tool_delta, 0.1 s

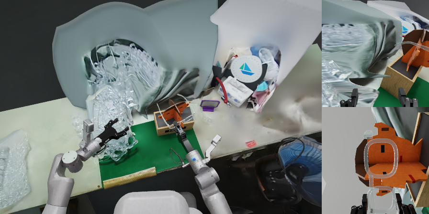R 61 948 365, -45 3 89, 1 100 -2, 46. L -191 975 385, 68 19 71, 73 -24 -64, 70. Camera 1133, -1 90 44, 100 1 0

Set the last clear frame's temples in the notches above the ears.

R501506501500500500454 L500500500500500500501
